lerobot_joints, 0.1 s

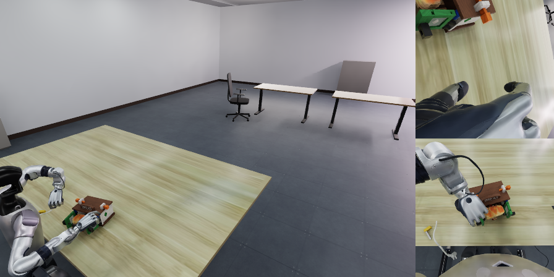R joints 39 -47 -20 -41 -34 8 -16, 243 -251 215, 73 29 -62, 68 -20 70, 41, tips -2 69 136, 0 124 134, -12 81 87, -26 81 86, -39 85 77. L joints -96 51 -88 3 76 -82 49, 183 84 183, -5 22 -97, -74 -66 -11, 0, tips 6 88 128, 3 104 129, 12 82 88, 27 82 88, 40 85 79. Camera -206 -1270 1109, 76 50 -41, 55 -84 0
{"right_j1.pos": 39.2, "right_j2.pos": -47.1, "right_j3.pos": -19.6, "right_j4.pos": -40.5, "right_j5.pos": -33.6, "right_j6.pos": 7.7, "right_j7.pos": -16.0, "right_grip.pos": 45, "right_thumb_x.pos": -2.2, "right_thumb_y.pos": 68.9, "right_thumb_z.pos": 136.1, "right_index_x.pos": -0.1, "right_index_y.pos": 124.2, "right_index_z.pos": 133.7, "right_middle_x.pos": -11.5, "right_middle_y.pos": 80.7, "right_middle_z.pos": 86.5, "right_ring_x.pos": -26.4, "right_ring_y.pos": 81.3, "right_ring_z.pos": 85.7, "right_little_x.pos": -39.3, "right_little_y.pos": 84.9, "right_little_z.pos": 76.8, "left_j1.pos": -96.0, "left_j2.pos": 51.4, "left_j3.pos": -87.5, "left_j4.pos": 3.2, "left_j5.pos": 75.7, "left_j6.pos": -81.8, "left_j7.pos": 49.0, "left_grip.pos": 0, "left_thumb_x.pos": 5.5, "left_thumb_y.pos": 88.2, "left_thumb_z.pos": 127.9, "left_index_x.pos": 3.2, "left_index_y.pos": 103.5, "left_index_z.pos": 128.7, "left_middle_x.pos": 11.7, "left_middle_y.pos": 81.7, "left_middle_z.pos": 88.1, "left_ring_x.pos": 26.8, "left_ring_y.pos": 82.0, "left_ring_z.pos": 88.0, "left_little_x.pos": 40.1, "left_little_y.pos": 85.5, "left_little_z.pos": 79.3}

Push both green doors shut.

{"right_j1.pos": 39.2, "right_j2.pos": -47.1, "right_j3.pos": -19.6, "right_j4.pos": -40.5, "right_j5.pos": -33.6, "right_j6.pos": 7.7, "right_j7.pos": -16.0, "right_grip.pos": 48, "right_thumb_x.pos": -2.2, "right_thumb_y.pos": 69.0, "right_thumb_z.pos": 136.1, "right_index_x.pos": -0.3, "right_index_y.pos": 123.3, "right_index_z.pos": 133.6, "right_middle_x.pos": -11.5, "right_middle_y.pos": 80.7, "right_middle_z.pos": 86.5, "right_ring_x.pos": -26.4, "right_ring_y.pos": 81.3, "right_ring_z.pos": 85.7, "right_little_x.pos": -39.3, "right_little_y.pos": 84.9, "right_little_z.pos": 76.8, "left_j1.pos": -99.2, "left_j2.pos": 51.5, "left_j3.pos": -89.8, "left_j4.pos": -4.8, "left_j5.pos": 69.8, "left_j6.pos": -77.7, "left_j7.pos": 36.6, "left_grip.pos": 0, "left_thumb_x.pos": 5.5, "left_thumb_y.pos": 88.1, "left_thumb_z.pos": 128.0, "left_index_x.pos": 3.2, "left_index_y.pos": 103.4, "left_index_z.pos": 128.6, "left_middle_x.pos": 11.7, "left_middle_y.pos": 81.7, "left_middle_z.pos": 87.9, "left_ring_x.pos": 26.8, "left_ring_y.pos": 82.0, "left_ring_z.pos": 88.1, "left_little_x.pos": 40.1, "left_little_y.pos": 85.5, "left_little_z.pos": 79.3}
